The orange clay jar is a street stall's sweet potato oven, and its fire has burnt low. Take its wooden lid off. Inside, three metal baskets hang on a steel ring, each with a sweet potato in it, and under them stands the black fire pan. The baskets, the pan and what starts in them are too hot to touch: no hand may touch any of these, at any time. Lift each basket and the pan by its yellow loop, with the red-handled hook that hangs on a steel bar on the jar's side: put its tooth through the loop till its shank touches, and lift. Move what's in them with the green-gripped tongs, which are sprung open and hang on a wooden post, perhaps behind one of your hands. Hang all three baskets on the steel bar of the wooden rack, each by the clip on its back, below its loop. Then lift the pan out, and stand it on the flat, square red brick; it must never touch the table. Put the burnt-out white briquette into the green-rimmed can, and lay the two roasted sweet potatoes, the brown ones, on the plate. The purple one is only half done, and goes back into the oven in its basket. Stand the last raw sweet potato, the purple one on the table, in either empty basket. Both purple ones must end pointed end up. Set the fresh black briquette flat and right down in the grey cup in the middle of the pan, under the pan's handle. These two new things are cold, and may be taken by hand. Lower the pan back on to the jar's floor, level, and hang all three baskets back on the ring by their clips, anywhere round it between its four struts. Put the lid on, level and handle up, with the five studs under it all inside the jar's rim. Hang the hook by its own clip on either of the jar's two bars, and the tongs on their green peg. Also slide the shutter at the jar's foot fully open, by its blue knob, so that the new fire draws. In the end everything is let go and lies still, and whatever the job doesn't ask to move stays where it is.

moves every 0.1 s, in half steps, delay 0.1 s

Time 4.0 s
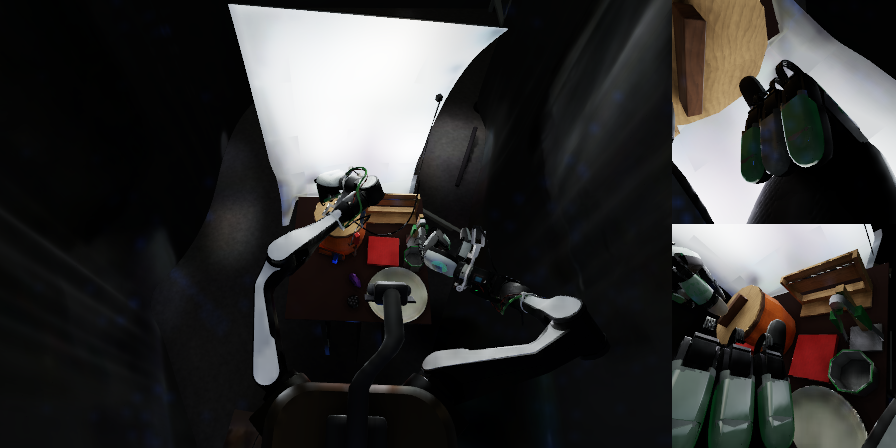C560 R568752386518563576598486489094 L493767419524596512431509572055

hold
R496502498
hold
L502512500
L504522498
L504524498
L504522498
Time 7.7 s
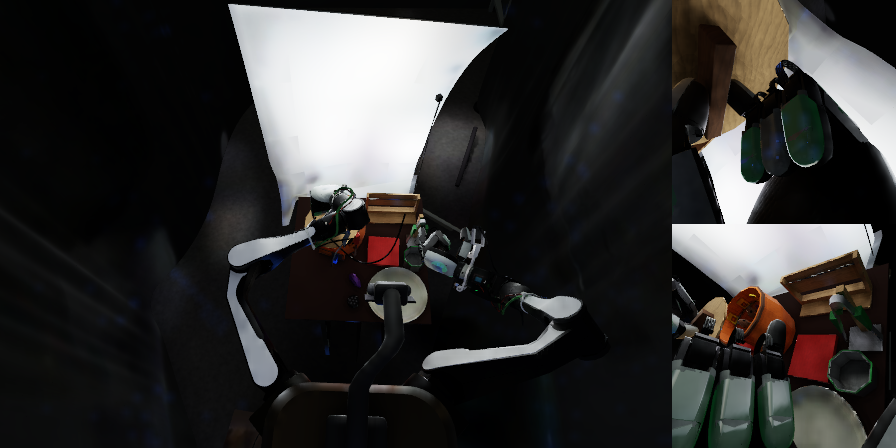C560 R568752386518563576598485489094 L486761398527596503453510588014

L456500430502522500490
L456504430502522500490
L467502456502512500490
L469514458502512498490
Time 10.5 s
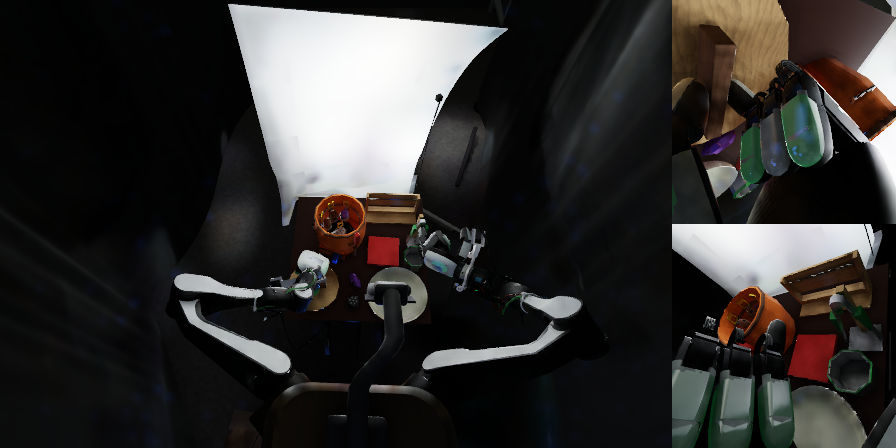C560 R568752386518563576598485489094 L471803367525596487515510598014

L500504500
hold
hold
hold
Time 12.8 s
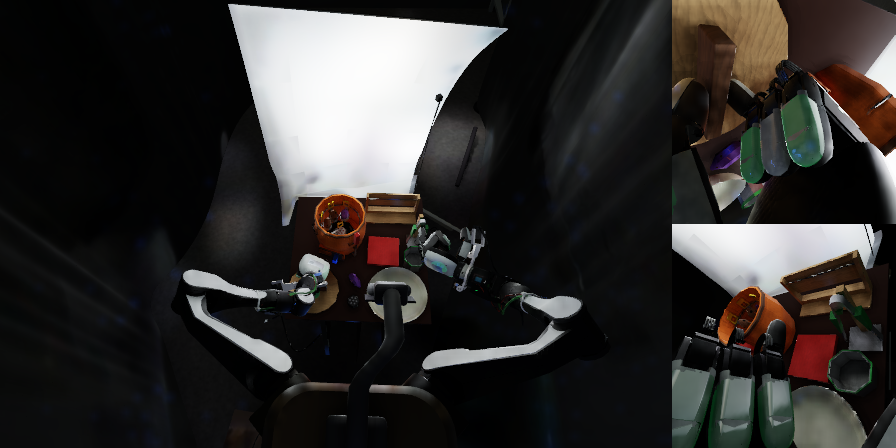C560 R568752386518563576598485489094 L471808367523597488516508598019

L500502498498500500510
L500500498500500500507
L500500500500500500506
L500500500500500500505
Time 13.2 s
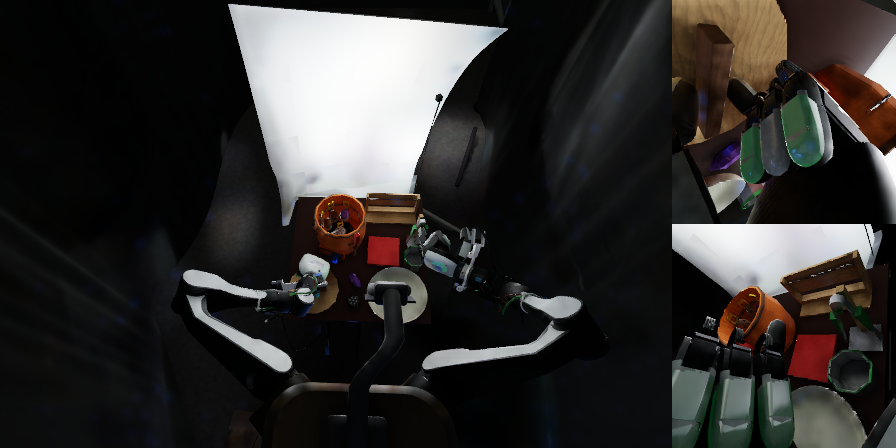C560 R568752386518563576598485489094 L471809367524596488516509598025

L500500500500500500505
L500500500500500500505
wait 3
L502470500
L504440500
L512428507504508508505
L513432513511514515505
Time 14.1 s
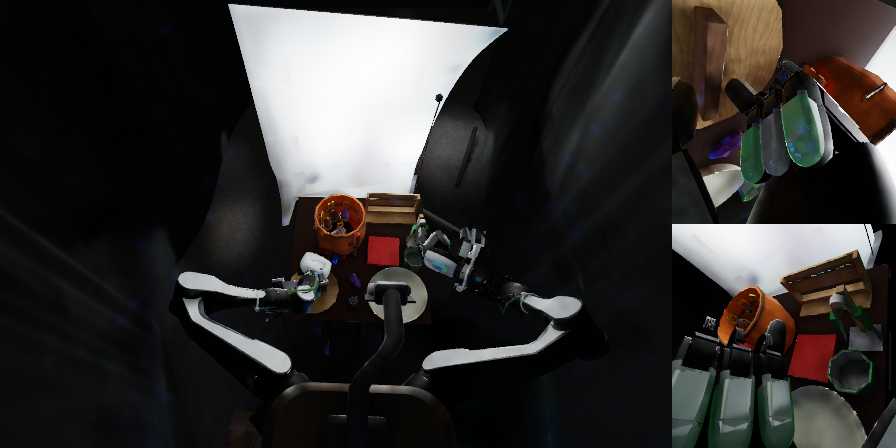C560 R568752386518563576598485489094 L472801367519597487519510598026

L523432515515518517506
L529430512517522519506
L533426512519522519507
L535426510517524519506
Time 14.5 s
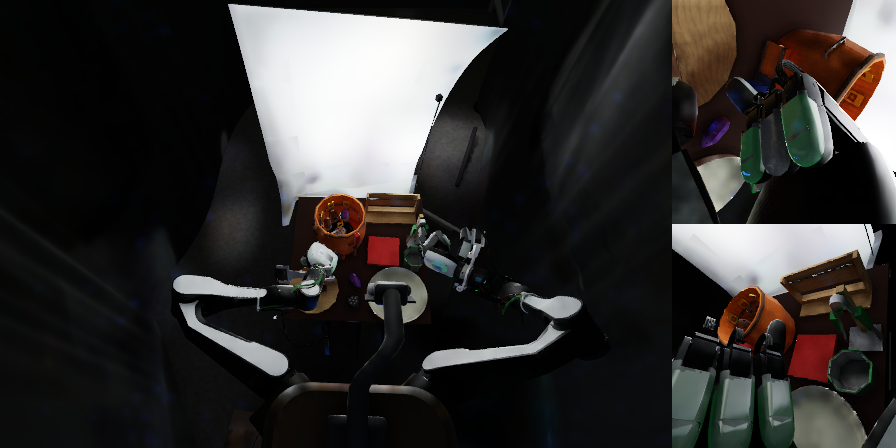C560 R568752386518563576598485489094 L474788370501600497531502595028

L537426510517524521507
L535426512519522521506
L539432512519524521507
L539438512517524521506
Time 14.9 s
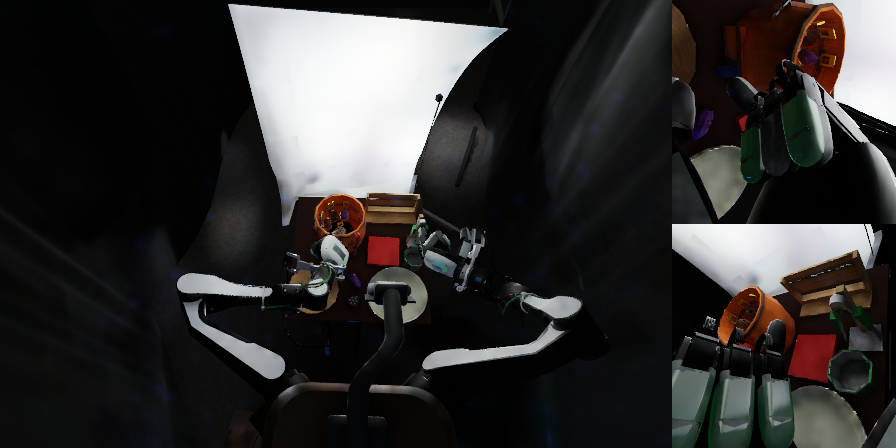C560 R568752386518563576598485489094 L478774373483598511546498589030

L541446516517524523507
L541452520517522523506
L554458525517524521507
L562462530517524523506
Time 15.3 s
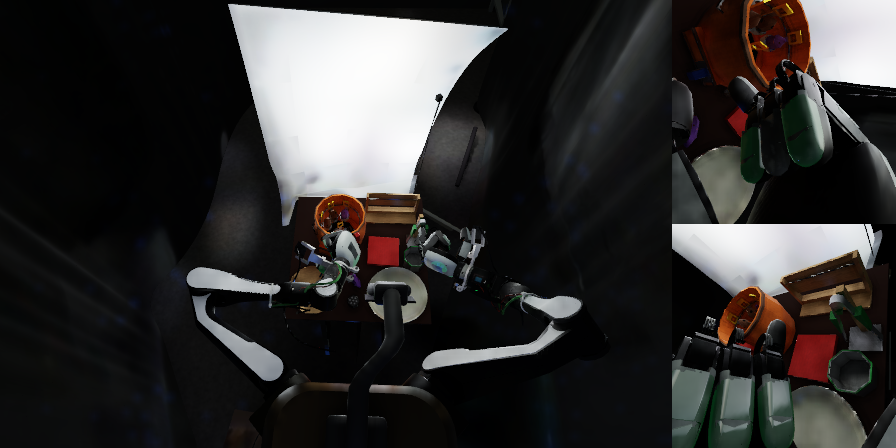C560 R568752386518563576598485489094 L485764377469591527560497580032

L570478532517524523507
L576494534515526525506
L574508532514526527507
L572518530512524525506
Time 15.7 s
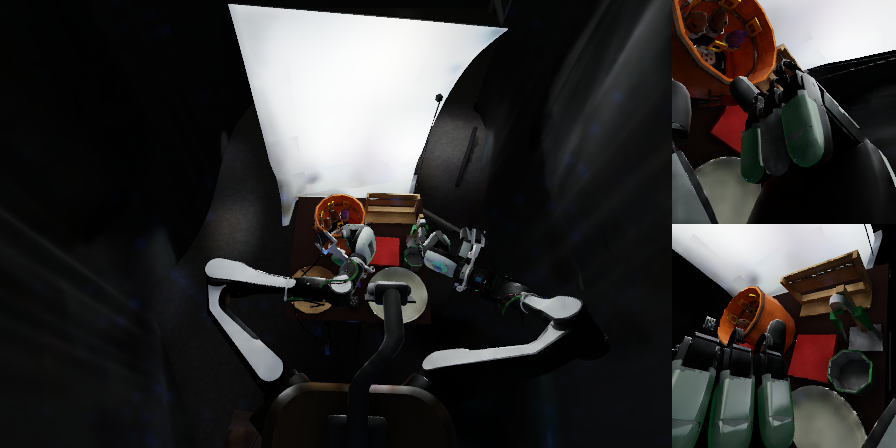C560 R568752386518563576598485489094 L496760385458580543572500569035

L564528528511522523507
L553534523509518519507
L541534516507514518506
L527524508505510512505
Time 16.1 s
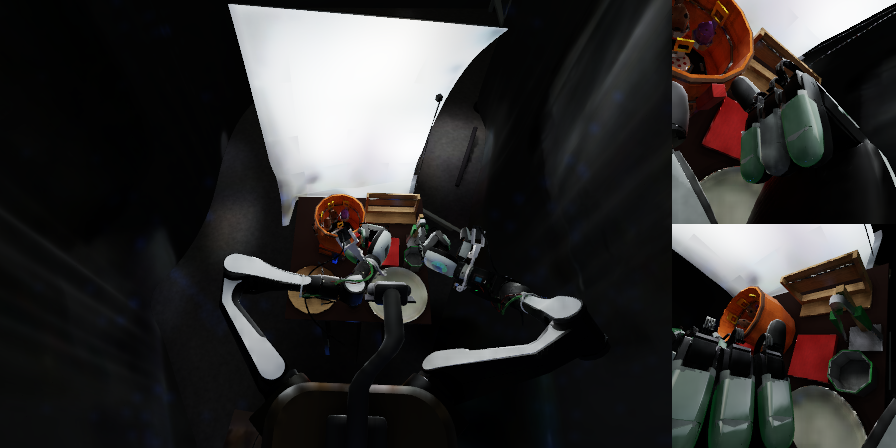C560 R568752386518563576598485489094 L506765390453569555580507560037

L518520505502508508506
L514520505502506508506
L512522505502506508505
L512520505502506508505
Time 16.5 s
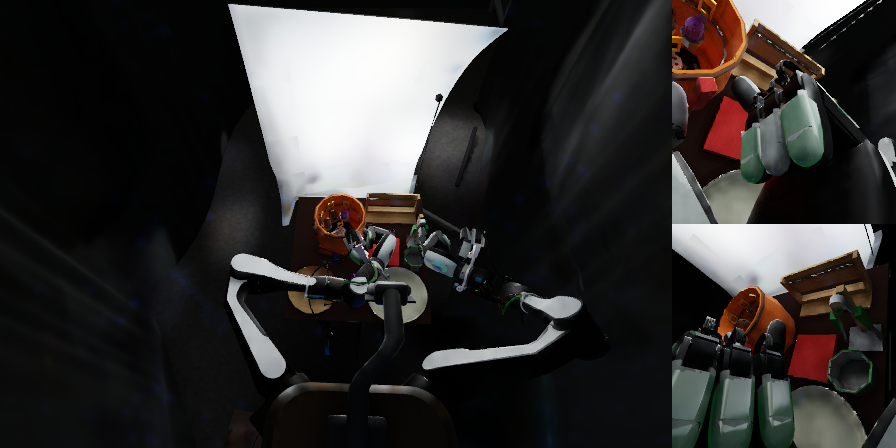C560 R568752386518563576598485489094 L508768391452565558582510556038

L508512504502504504505
L506512502502502504505
L506512504502504506505
L506512502500504504505
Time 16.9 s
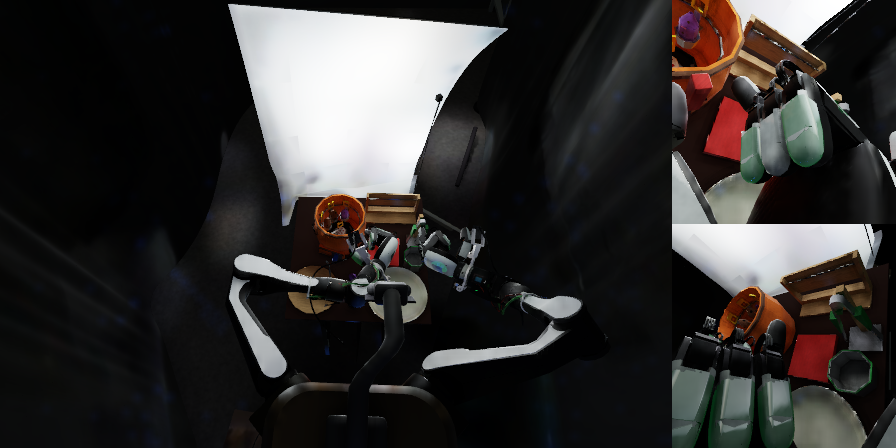C560 R568752386518563576598485489094 L510770392451563561583512554039

L506508502500502502505
L504506502
L504506502502502502500
L504506500
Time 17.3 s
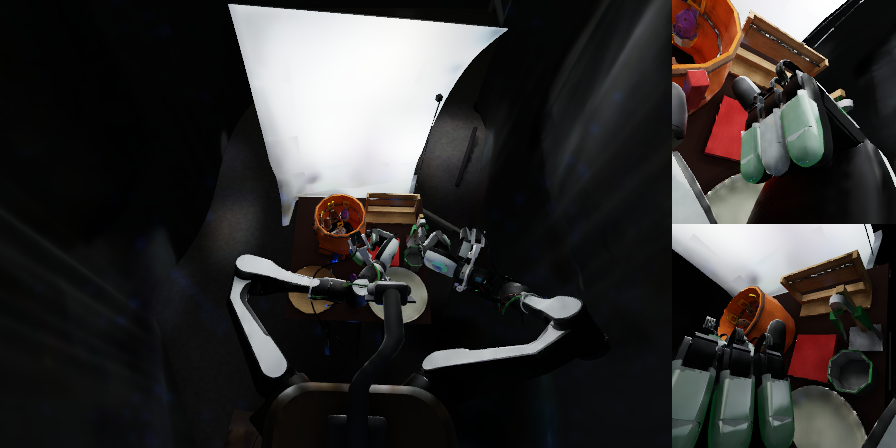C560 R568752386518563576598485489094 L510771392451562562584512554039

L502504500
hold
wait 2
L494512508
L489522513
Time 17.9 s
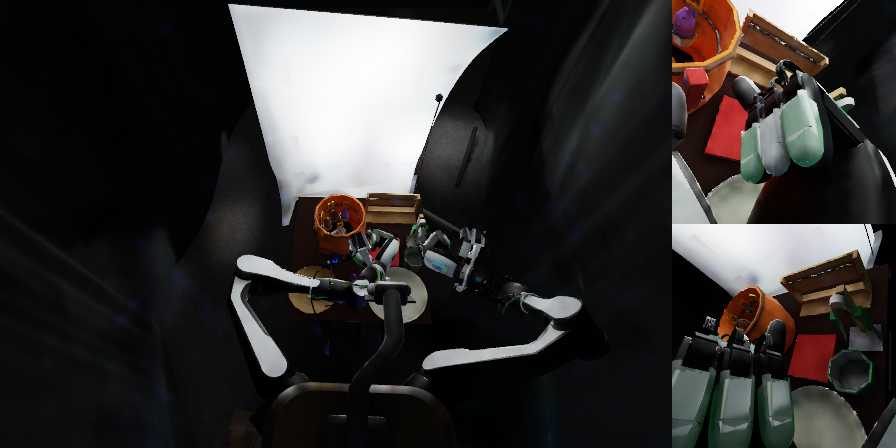C560 R568752386518563576598485489094 L511772393452561563584512553039

L483524515500498502500
L485520513
L487514513
L489514511
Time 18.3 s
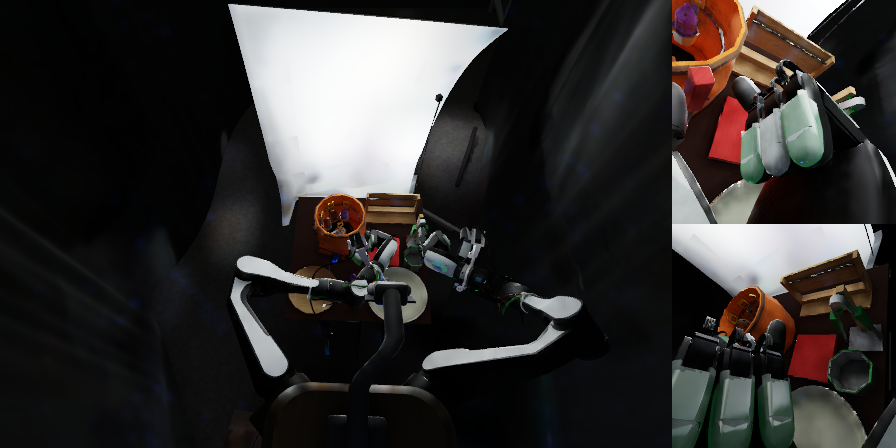C560 R568752386518563576598485489094 L509776395451561563584513553039

L490512509
L488510509502498502500
L490510509
L490510507
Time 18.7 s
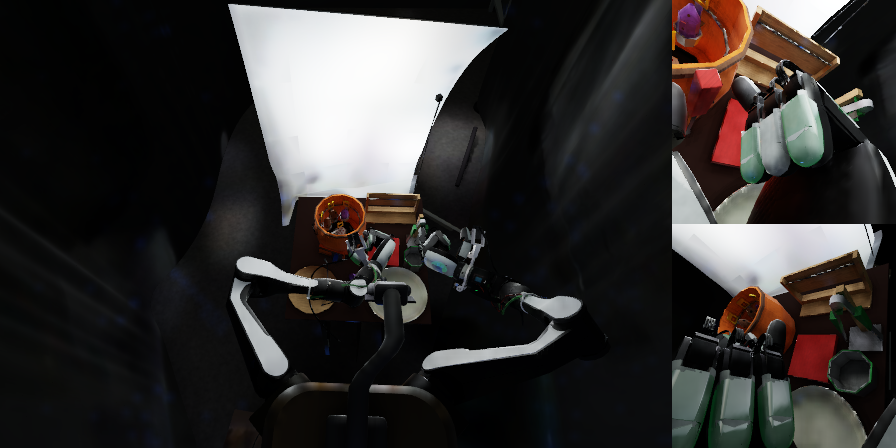C560 R568752386518563576598485489094 L508778396451560563584512553039

L492510506
L496504504
L496502502
L496500502500498500460
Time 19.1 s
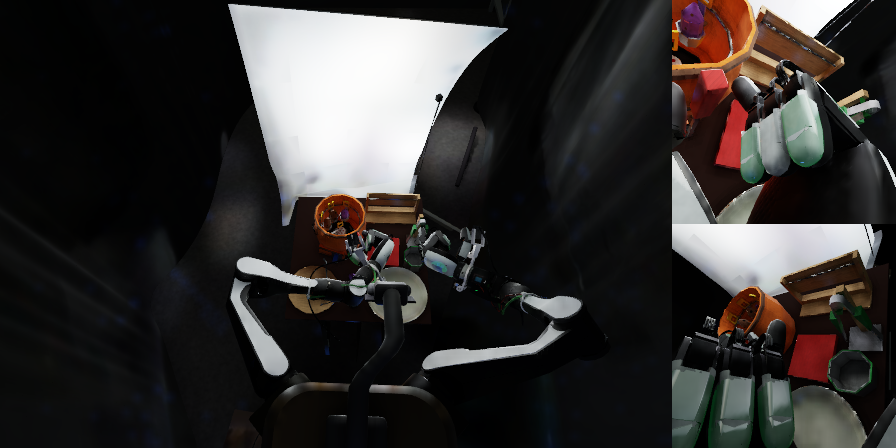C560 R568752386518563576598485489094 L508779397451560563584513553039

L496500502500498500460
L498500500500500500475
L498500500500500500490
L498500500500500500490
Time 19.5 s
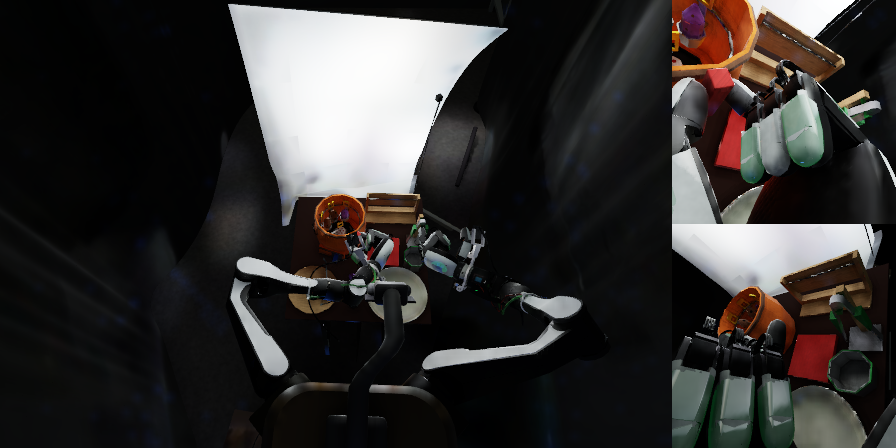C560 R568752386518563576598485489094 L508779397451560563584513553014

L498500500500500500490
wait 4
L500482500
L500464500
L513450485
L526442470
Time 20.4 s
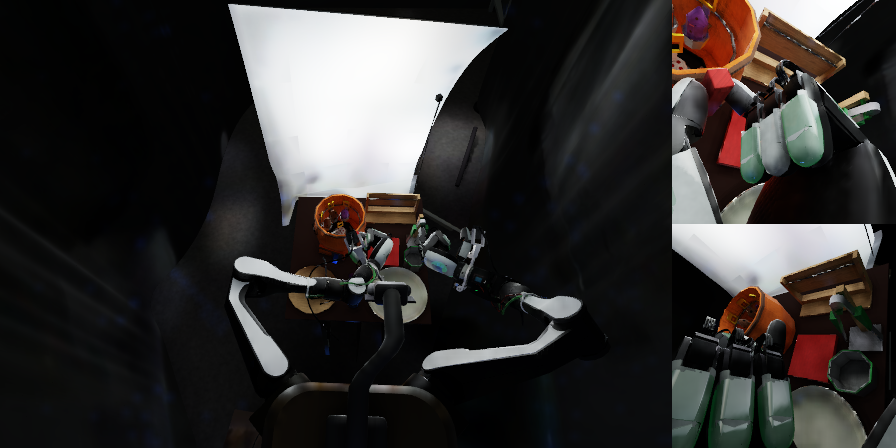C560 R568752386518563576598485489094 L507775396449560562583514554014

L528436466502498496490
L524432469502496494490
L515416483502484492490
L504408496502472492490
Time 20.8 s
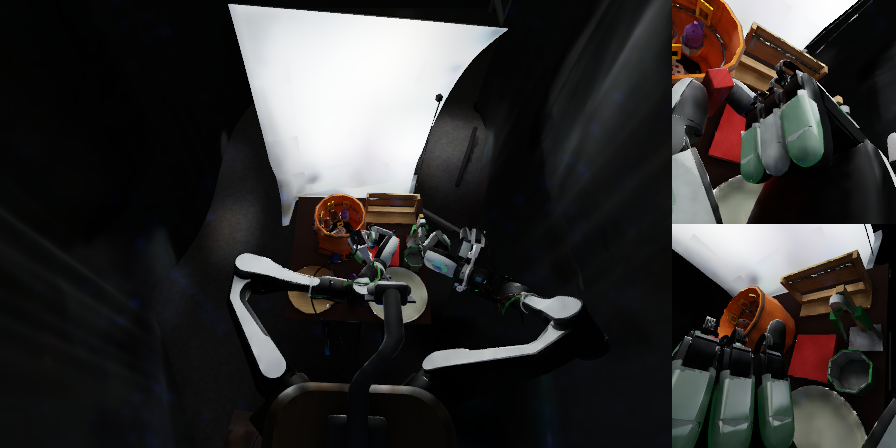C560 R568752386518563576598485489094 L509764391447562558580513559014

L500400506504466492490
L499402510504464492490
L491416521502464492490
L484430531500464492490
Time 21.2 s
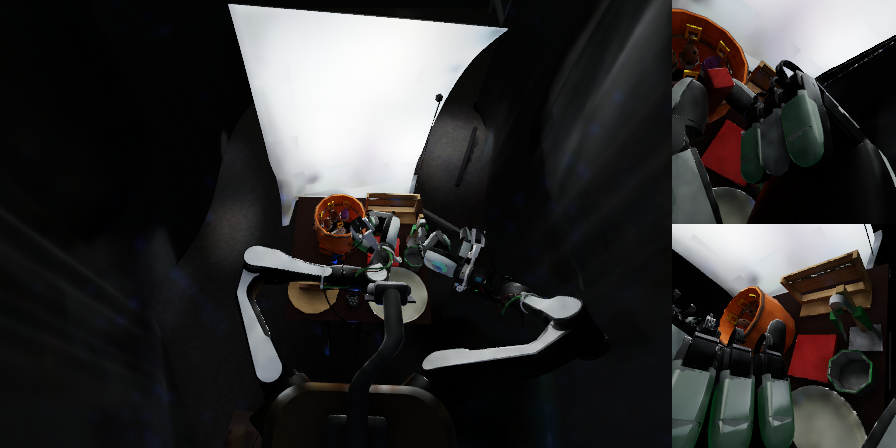C560 R568752386518563576598485489094 L506748393437565543563510577014

L471452546500462494490
L461466556500462494490
L474480540500476496490
L472490542498476496490
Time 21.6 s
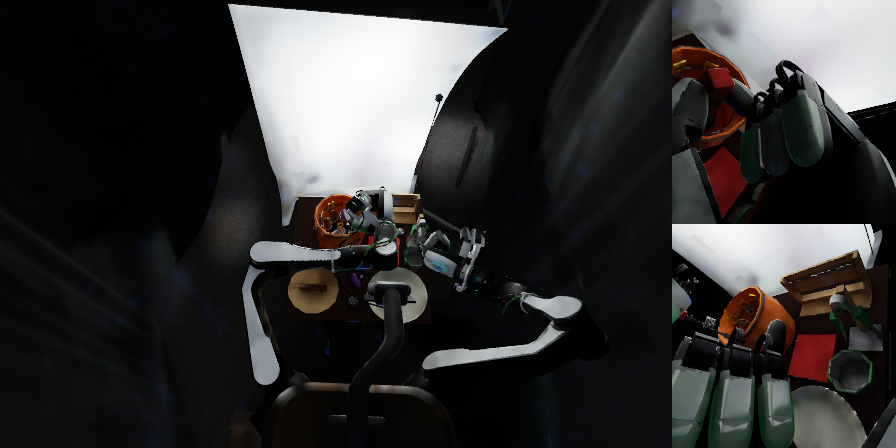C560 R568752386518563576598485489094 L499741402431567527544509590014

L469496550498474496490
L471496546498476496490
L470494542500478496490
L470494540500480498490
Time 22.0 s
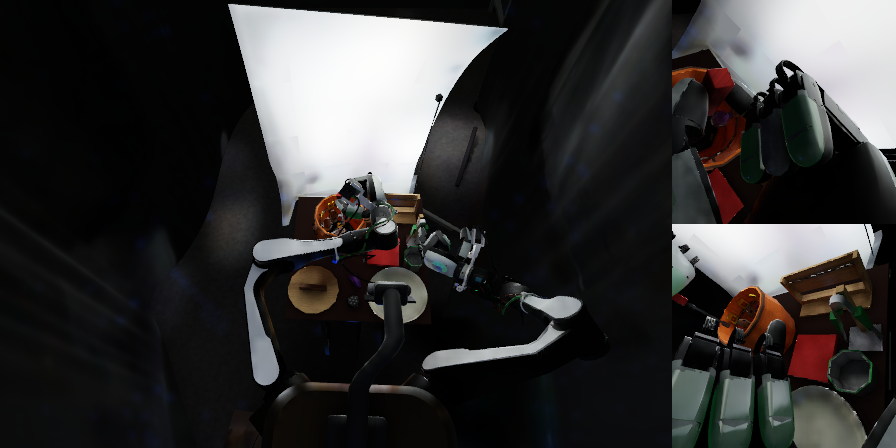C560 R568752386518563576598485489094 L493741410429569514529510595014

L474496538500482498490
L480496531500486498490
L487496525502490498490
L491496521502492498490
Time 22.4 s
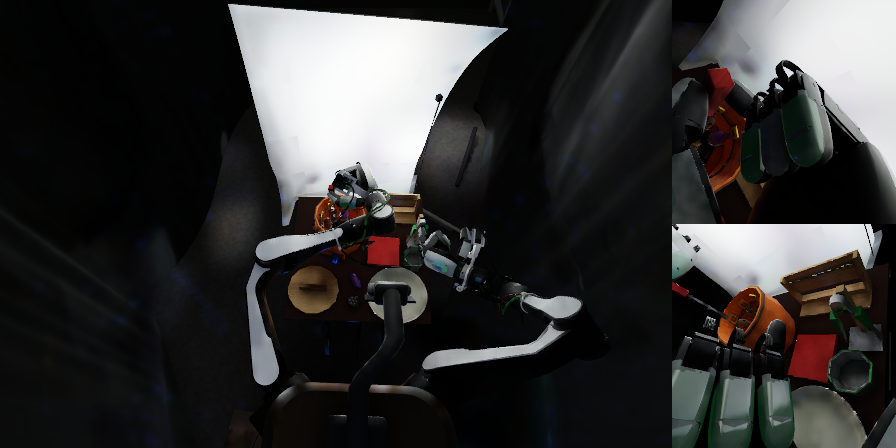C560 R568752386518563576598485489094 L488742416429570507519510598014

L493496516502494498490
L493496514500494498490
L498494508
L498494508502496500490
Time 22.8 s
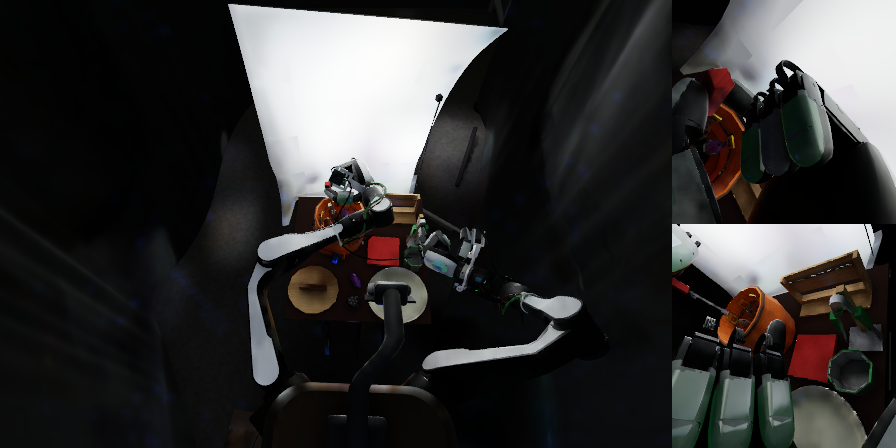C560 R568752386518563576598485489094 L485742419430571503515510598014

L499494510502496500490
L498496508
L500496504
L502496504
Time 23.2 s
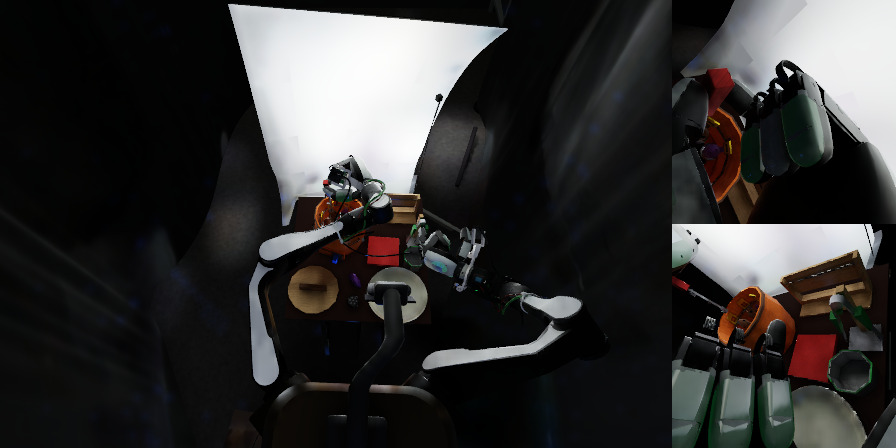C560 R568752386518563576598485489094 L484742420430571502513510599014

L500496504500498498490
L500496504
L502496502
L504494502
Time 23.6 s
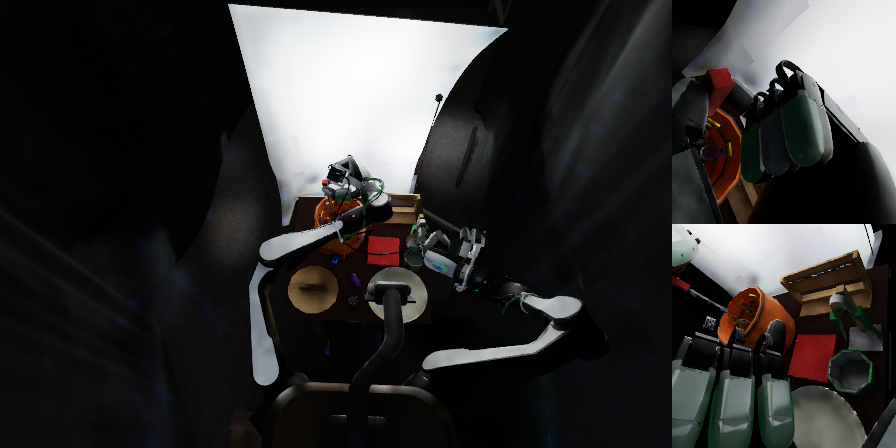C560 R568752386518563576598485489094 L484742420430571501512510599014

L506494502
L506496502
L504496500
L504496500
hold
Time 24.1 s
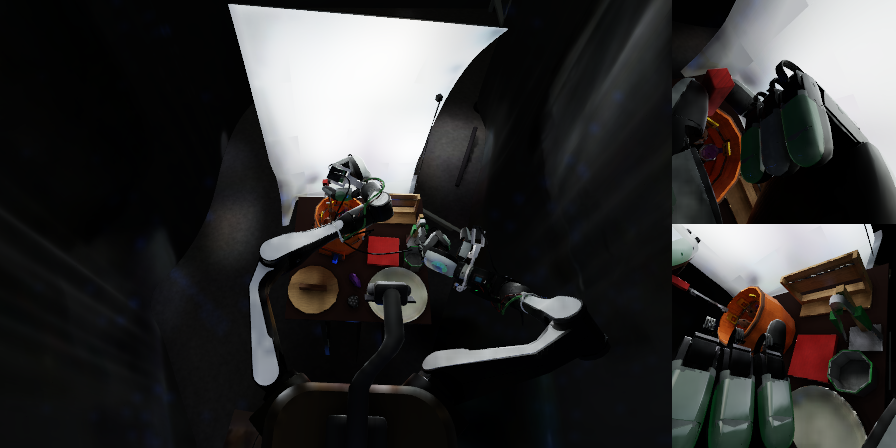C560 R568752386518563576598485489094 L484742421430572501512510599014

hold
hold
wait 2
L500526498500502500490
L500546498500504500490
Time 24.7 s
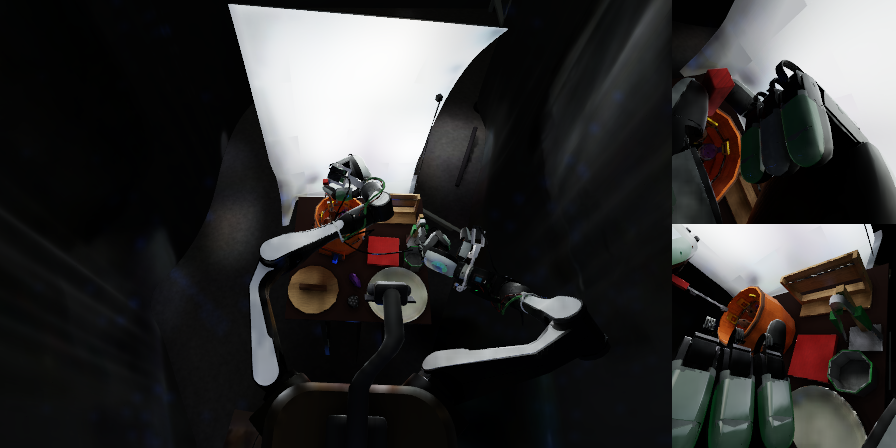C560 R568752386518563576598485489094 L485741421430572503512509599014

L500548496
L498544496
L496534500
L498528500
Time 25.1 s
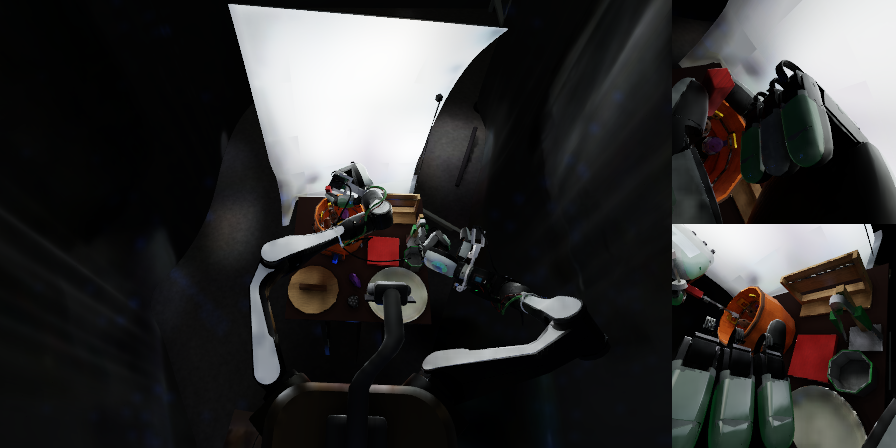C560 R568752386518563576598485489094 L486750420430572503515510598014

L500524500
L496518500
L492516500
L492512500
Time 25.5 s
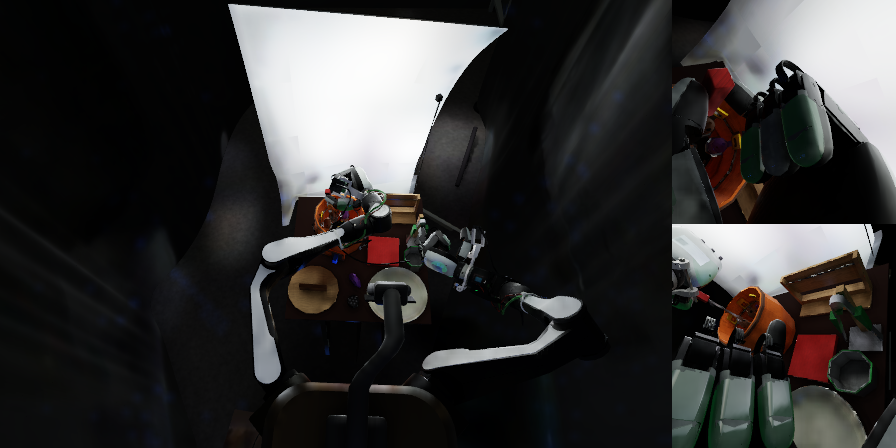C560 R568752386518563576598485489094 L486754420430571503514510598014

L490506501
L486500503
L486498503
L488496503
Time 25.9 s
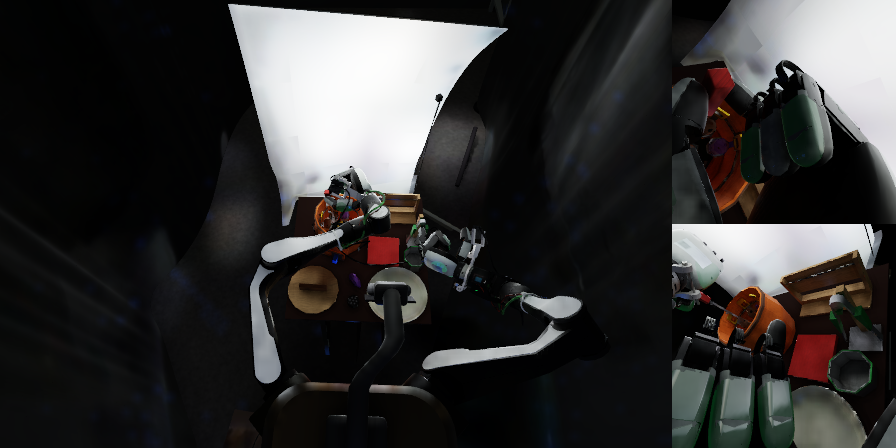C560 R568752386518563576598485489094 L484754420430572503515510598014

L492496502
L492498500
L494500500
L496500500
